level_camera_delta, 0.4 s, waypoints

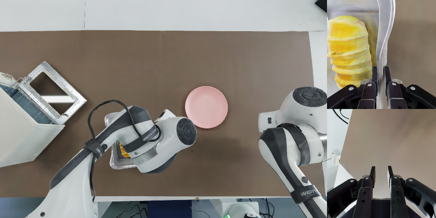R 445 719 -61, 29 87 -41, -49 50 71, 25. L -96 755 -34, -45 89 -8, 88 46 12, 12. Camera 846, 0 99 11, 100 0 0

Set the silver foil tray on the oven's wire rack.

R500500500500500500501 L363478603505463487501
